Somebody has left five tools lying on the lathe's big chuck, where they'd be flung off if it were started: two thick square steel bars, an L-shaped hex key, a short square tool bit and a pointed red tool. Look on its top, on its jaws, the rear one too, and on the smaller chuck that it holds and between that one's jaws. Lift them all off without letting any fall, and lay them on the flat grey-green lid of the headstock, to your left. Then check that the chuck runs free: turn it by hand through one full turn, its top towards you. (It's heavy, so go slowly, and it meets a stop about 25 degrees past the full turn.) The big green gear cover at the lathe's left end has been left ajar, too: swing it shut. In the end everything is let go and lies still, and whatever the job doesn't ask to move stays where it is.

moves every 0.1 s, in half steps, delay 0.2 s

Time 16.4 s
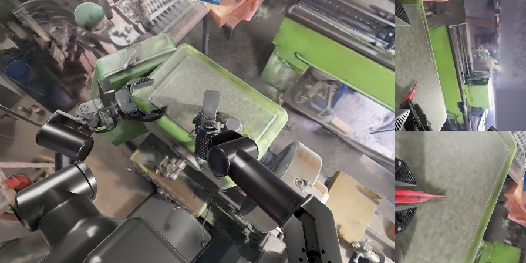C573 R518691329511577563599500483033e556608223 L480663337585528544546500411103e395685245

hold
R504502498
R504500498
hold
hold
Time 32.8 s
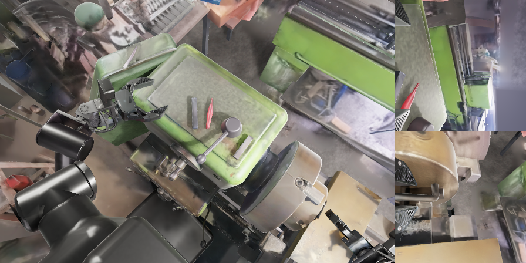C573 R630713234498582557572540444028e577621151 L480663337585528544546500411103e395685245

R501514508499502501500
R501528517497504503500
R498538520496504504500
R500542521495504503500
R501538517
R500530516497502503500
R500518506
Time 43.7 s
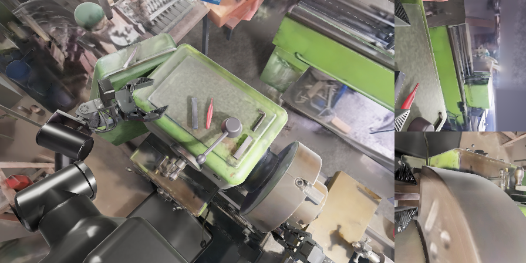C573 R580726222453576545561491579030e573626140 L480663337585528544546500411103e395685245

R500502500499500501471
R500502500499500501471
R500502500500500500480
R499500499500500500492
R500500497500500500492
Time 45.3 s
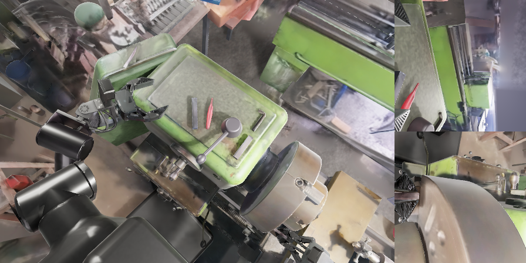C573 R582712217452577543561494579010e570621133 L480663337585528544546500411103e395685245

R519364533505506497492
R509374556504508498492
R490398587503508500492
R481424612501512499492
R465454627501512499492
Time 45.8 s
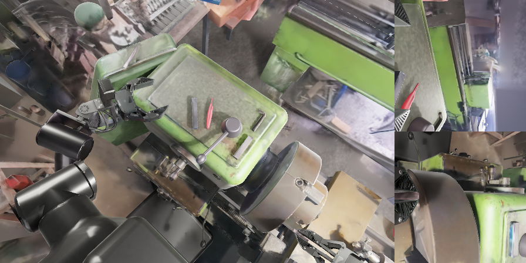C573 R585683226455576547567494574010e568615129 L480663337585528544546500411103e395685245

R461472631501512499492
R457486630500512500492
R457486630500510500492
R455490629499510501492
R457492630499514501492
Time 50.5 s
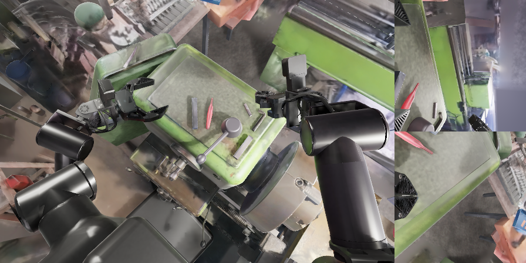C573 R558656328481580557597509521000e563599211 L480663337585528544546500411103e395685245

R582528402488528511500
R576544402488528511500
R575552401487526512500
R576552399487526512500
R576550399487528512500
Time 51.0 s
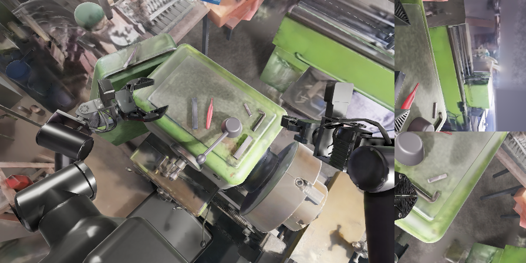C573 R578661304487584553598519494000e572599195 L480663337585528544546500411103e395685245

R579554396487528512500
R579554396485528511500
R578554398485528511500
R578552400487528512500
R578552398487528512500
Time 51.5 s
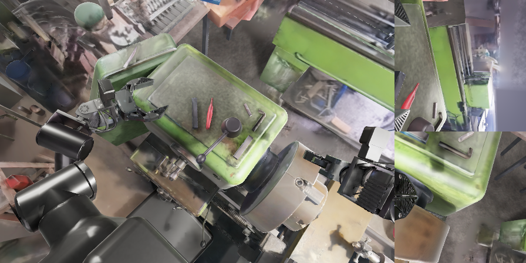C573 R597672278490589545591527468000e577604181 L480663337585528544546500411103e395685245

R566550414488524511500
R555550429489522509500
R535562461492516506500e501508499
R519574485493512505500e501516511
R507564501496506502500
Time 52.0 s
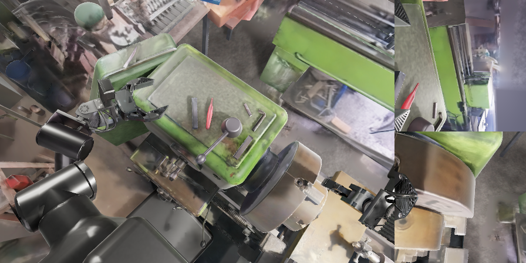C573 R612685260490591540580531448000e579608175 L480663337585528544546500411103e395685245

R497550513
R496530507
R497512503
hold
hold
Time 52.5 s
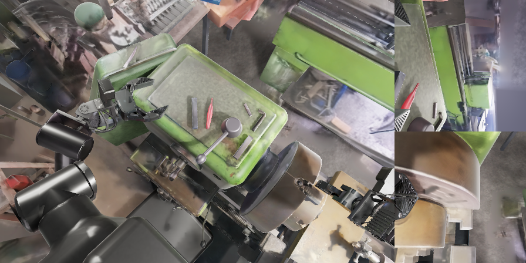C573 R613694261490592538578531446000e579611176 L480663337585528544546500411103e395685245

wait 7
R486510485496500502500
R473520470495498503500
R471522466
R468524464496496502500
R461530457496494502500
R456536453497494503500
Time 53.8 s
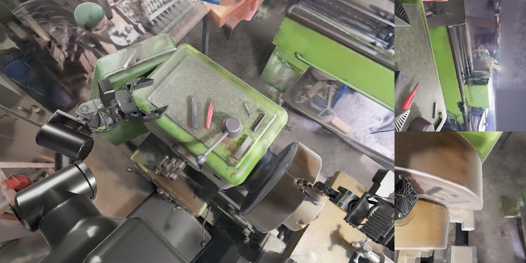C573 R611695259493591540579530446000e579612170 L480663337585528544546500411103e395685245

R453538450497494503500
R450536448496494502500
R448536444496494502500
R447538442496494502500
R444544442496494502500
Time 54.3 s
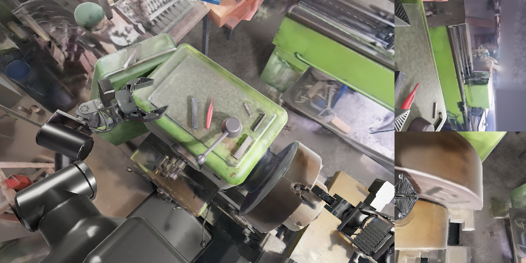C573 R608694256498588547580529448000e578613157 L480663337585528544546500411103e395685245

R444550445496494502500
R444550445496494502500
R444546442496494502500
R444546442497494503500
R444550442497494503500
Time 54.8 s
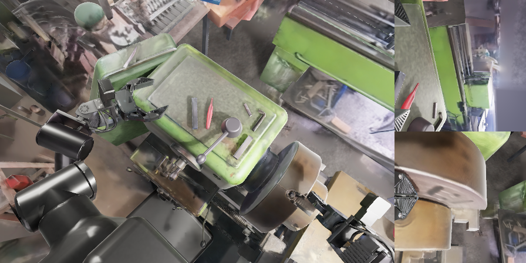C573 R603695251504584554582528451000e575616144 L480663337585528544546500411103e395685245

R446556447496496502500
R446556447496496502500
R447554445496496502500
R446552444497496503500
R447556445497496503500
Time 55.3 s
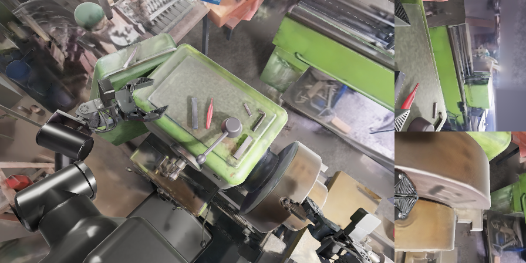C573 R599696247509579561585526453000e570618132 L480663337585528544546500411103e395685245

R447562448497496503500
R449562449496498502500
R449560446496498502500
R448560444497498503500
R448562444496498504500
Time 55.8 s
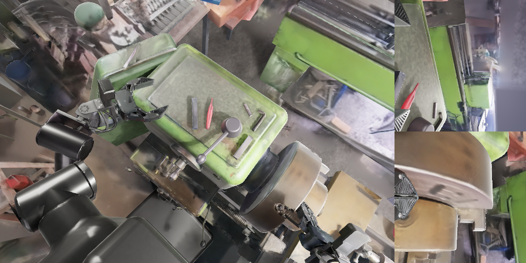C573 R596698242515572568587523456000e564619123 L480663337585528544546500411103e395685245

R451566446496498504500
R453568450496498504500
R454568449495500503500
R454566446496500502500
R456564445497500503500
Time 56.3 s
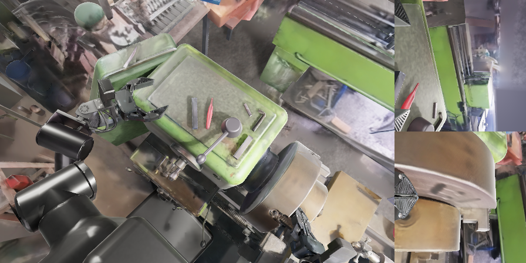C573 R593701238520565574588521458000e559620117 L480663337585528544546500411103e395685245

R457568449496500504500
R463568454495500503500
R465566455496500502500
R466562454496500502500
R467560452496502502500
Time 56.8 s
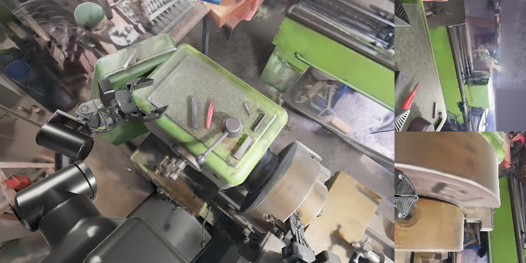C573 R589704234524557579590518459000e556620114 L480663337585528544546500411103e395685245

R471560458496502502500
R472560462496500502500
R475562467496500502500
R477558466496500502500
R477556463495500503500
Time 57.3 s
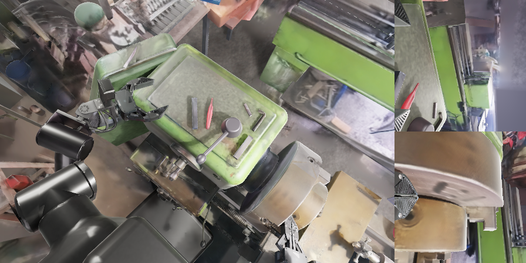C573 R587708232527549582590516460000e556622114 L480663337585528544546500411103e395685245

R477554463493500502500
R478556467493500502500
R480558469492502503500
R478558467492500503500
R477558463492500503500
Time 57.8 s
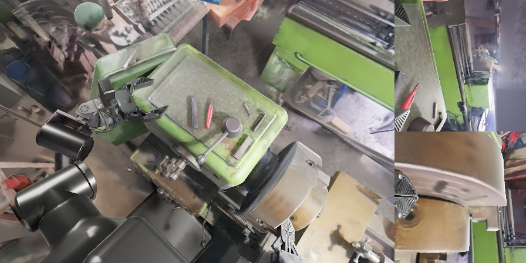C573 R586711230529545585591515461000e558624116 L480663337585528544546500411103e395685245

R478560462492500503500
R477562463489500503500
R477566466489500503500
R478566464489500503500
R476564460489500503500
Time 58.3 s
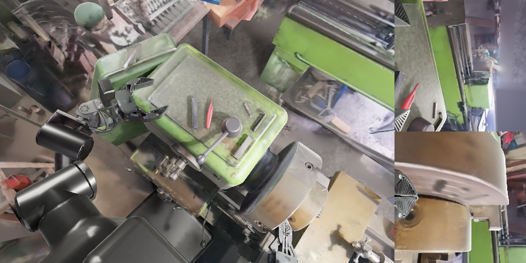C573 R585713229531540586591514461000e560626119 L480663337585528544546500411103e395685245

R475564456489500503500
R476566460489500503500
R478568464489500503500
R477568463487500502500
R476566460489498501500
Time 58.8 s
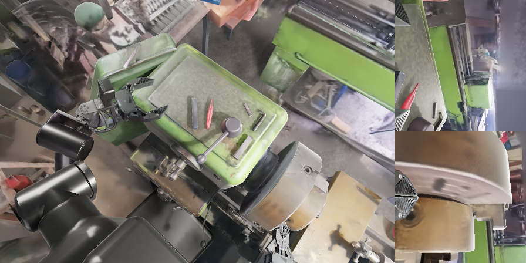C573 R584716228532536588591513461000e562630122 L480663337585528544546500411103e395685245

R476564457490498502500
R478566462489500503500
R480568466487500502500
R480566466489500501500
R478564464489500501500
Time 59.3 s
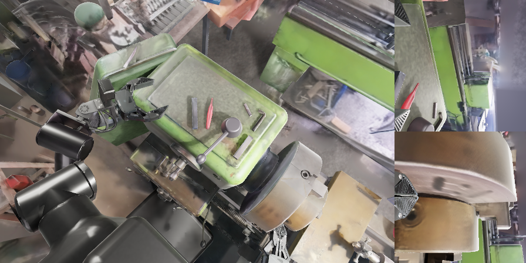C573 R583720226533532589592512462000e564635126 L480663337585528544546500411103e395685245

R478562462487498502500
R478562462489498501500
R480562466489500501500
R481556473492500501500
R484550475493498499500
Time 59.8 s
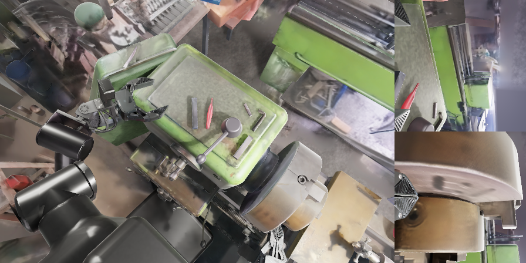C573 R581724225534529589592510462000e565640130 L480663337585528544546500411103e395685245

R486542480493498499500
R488532484494498500500
R491522489496500502500
R494514495497500500500
R496510496
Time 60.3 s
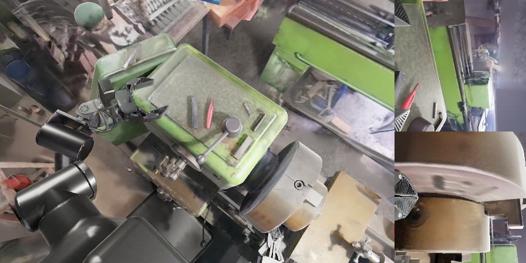C573 R580727223534528590592509463000e564644133 L480663337585528544546500411103e395685245

R497508497
R500508500
R500508503
R500500500500500500500
R500500500
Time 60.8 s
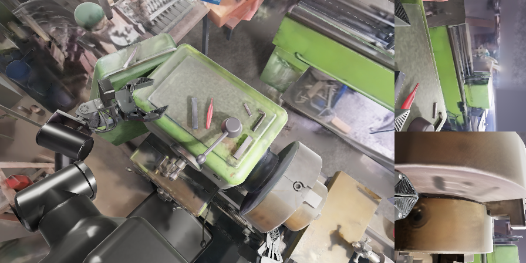C573 R580728223534528590592509463000e564643132 L480663337585528544546500411103e395685245

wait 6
R506476502492500506500
R509452505484500512500
R526418510480502517500
R522414517487502515500
R531398525489504512500
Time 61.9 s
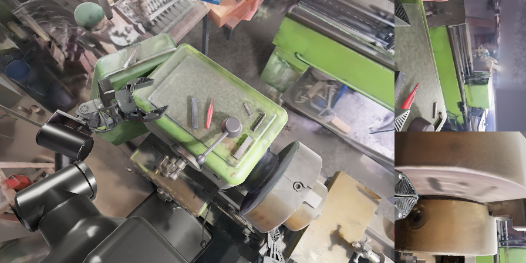C573 R580724222529544585591513462000e561633123 L480663337585528544546500411103e395685245

R518418519487500512500
R531396528487500512500
R521416521487500512500
R532390531485500511500
R519422517484500512500
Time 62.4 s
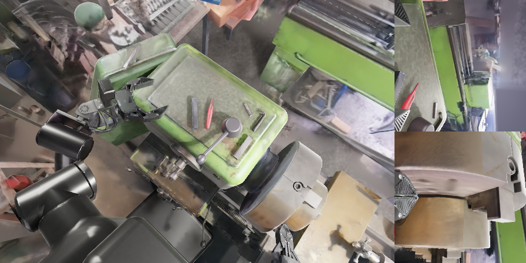C573 R584705226522561576588520458000e552619111 L480663337585528544546500411103e395685245

R550398552484496509500
R563408564469500523500
R597400605475498516500
R603426616480498514500
R596454606478500515500
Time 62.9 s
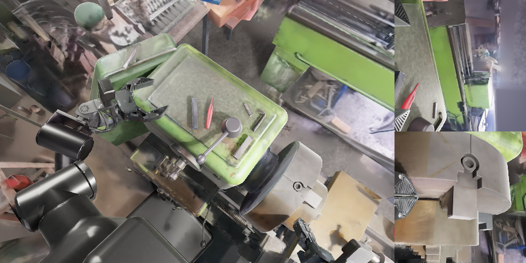C573 R594688236507582557583527452000e563616126 L480663337585528544546500411103e395685245

R590462604481500515500
R570480584487500512500
R552498565489502509500
R522534533492502506500
R497558516e500508527
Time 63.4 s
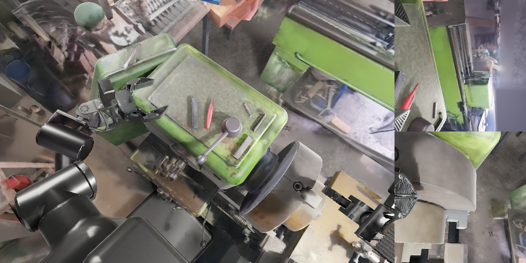C573 R613683258494590543580530448000e579611163 L480663337585528544546500411103e395685245

R487562499e501514499
R487550491
R497522497
R500510497
R503500503
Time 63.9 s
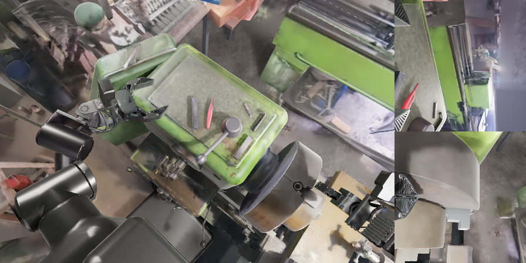C573 R611694259493591541579530447000e579613169 L480663337585528544546500411103e395685245

R503500503
R504498501
hold
hold
hold
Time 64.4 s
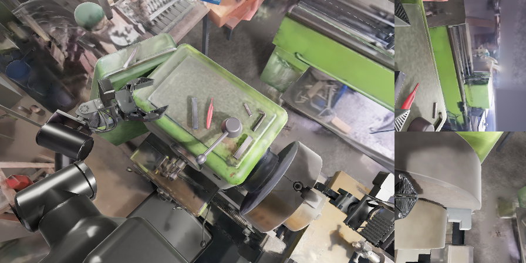C573 R611694259493591541579530447000e579613168 L480663337585528544546500411103e395685245

hold
R486510485496500502500
R470522471495498503500
R467526471497496503500
R471524472
R462530464496496502500
R454536459496494502500
R451538456499494501500
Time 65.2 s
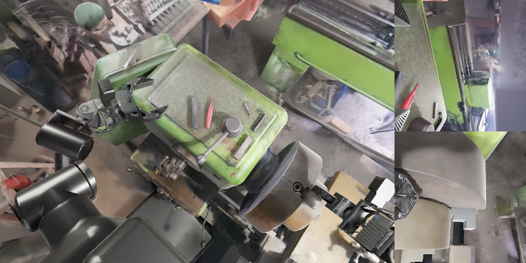C573 R608695256496590543580529447000e579614161 L480663337585528544546500411103e395685245

R449538452499494501500
R446538449499494501500
R444542448497494503500
R445546451497494503500
R445546451497494500500
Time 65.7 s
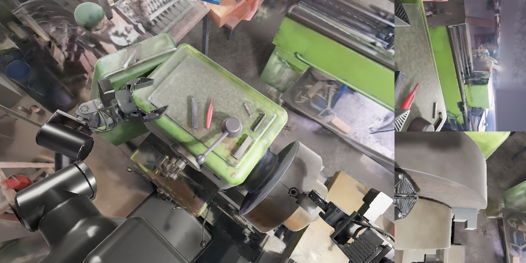C573 R605695252502586551582528450000e576616148 L480663337585528544546500411103e395685245

R446544449497494500500
R446544449497494503500
R447548451497496503500
R448552454499496501500
R449552455499496501500
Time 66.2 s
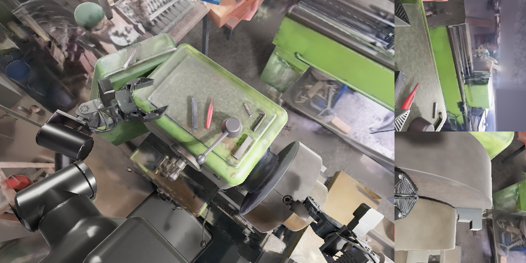C573 R600696247507582558584526452000e572618136 L480663337585528544546500411103e395685245

R449550452499496501500
R449550452499496501500
R449554452497496503500
R449558455497498503500
R452558455497498503500
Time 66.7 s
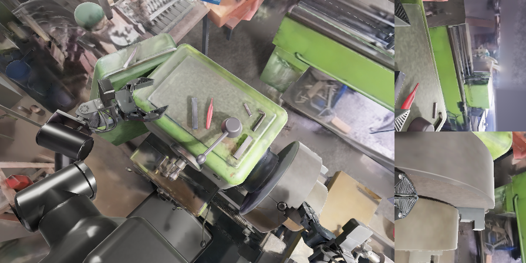C573 R597698243513575565586524455000e566619126 L480663337585528544546500411103e395685245

R452558452497498503500
R452556452497498503500
R453558450497498503500
R456562453499498504500
R458566457497500503500
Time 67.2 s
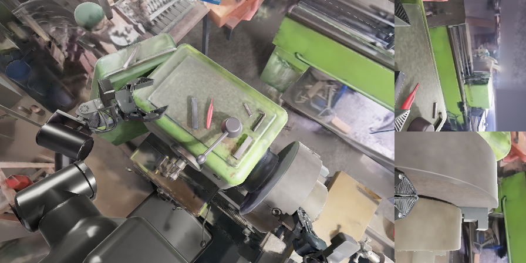C573 R593700239518568571588521457000e561619119 L480663337585528544546500411103e395685245

R459564456497500503500
R459560453499500501500
R462560453499500501500
R463562457497500503500
R467562462497500503500
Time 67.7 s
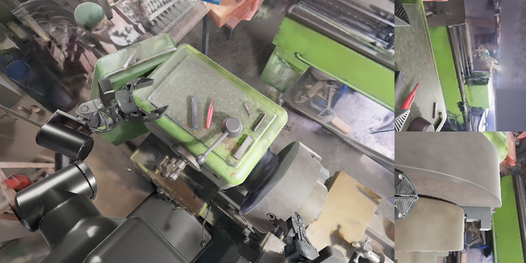C573 R590704235523560577589519459000e557620115 L480663337585528544546500411103e395685245

R469558462496500502500
R469556462497500500500
R474556466497500500500
R476558470497500503500
R477554472496500502500
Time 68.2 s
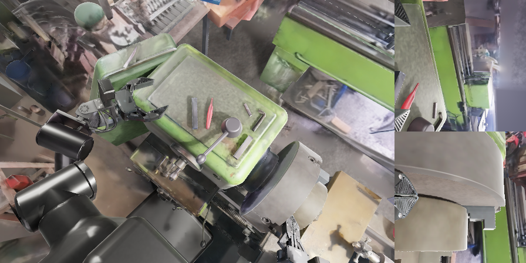C573 R588707232526553581590517460000e556621114 L480663337585528544546500411103e395685245

R477552469497500500500
R475552467
R477556469495500503500
R477558472493500502500
R477560472492500503500
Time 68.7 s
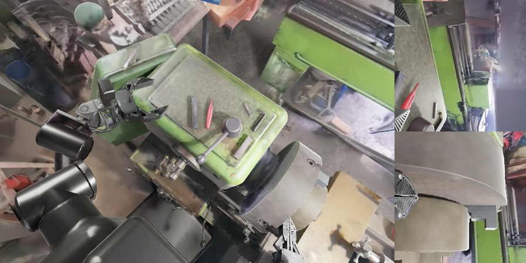C573 R586710230529547584591515461000e557623115 L480663337585528544546500411103e395685245

R475558467492500503500
R475558465492500503500
R474558463492500503500
R475562467492498503500
R478564470490498505500
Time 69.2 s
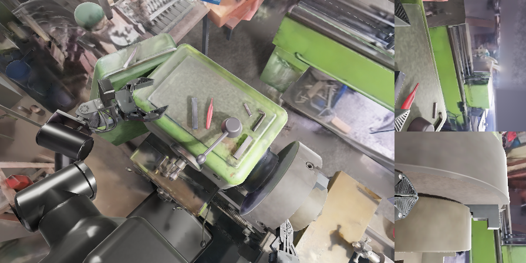C573 R585713229531542585591514461000e559626118 L480663337585528544546500411103e395685245

R477564469489500503500
R475562465490500502500
R475562462490500502500
R477564466490498502500
R478564470490498505500
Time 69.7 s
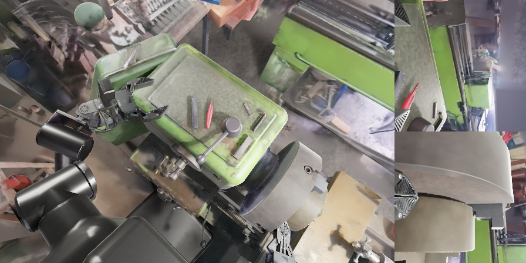C573 R584716228532539587591512461000e561629121 L480663337585528544546500411103e395685245

R477564469489500503500
R477562466490500502500
R475562465490498502500
R478562467490498502500
R480564471490500502500
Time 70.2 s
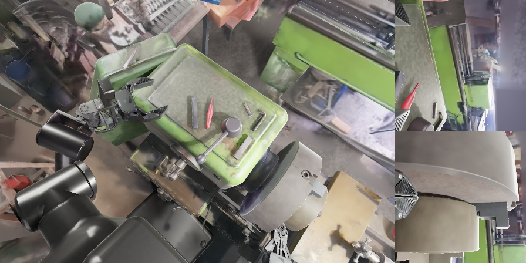C573 R583720227532535588592511462000e563633124 L480663337585528544546500411103e395685245

R480562471490500502500
R478562470490498502500
R478560467492498501500
R478558467490500499500
R480558469489500501500
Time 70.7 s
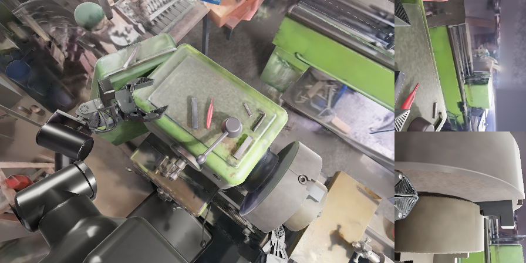C573 R582723226533531589592510462000e564638128 L480663337585528544546500411103e395685245

R481556473492498501500
R481556473492498501500
R483550477492500501500
R485544481494500500500
R488536487497498500500
